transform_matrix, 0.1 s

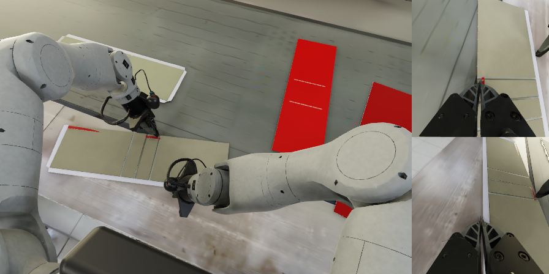R 285 153 12, 3 60 -80, 94 25 23, 0. L 437 280 15, -11 -44 -89, -94 -25 24, 0. Camera 91 -41 771, 45 19 -87, 38 -93 0
right matrix: -0.340 0.940 0.032 0.285 0.756 0.253 0.604 0.153 0.560 0.229 -0.796 0.012; gripper: 0.000
left matrix: 0.325 -0.939 -0.112 0.437 -0.865 -0.247 -0.437 0.280 0.383 0.239 -0.892 0.015; gripper: 0.000

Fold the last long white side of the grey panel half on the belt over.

right matrix: -0.341 0.939 0.045 0.292 0.756 0.245 0.607 0.155 0.559 0.241 -0.794 0.019
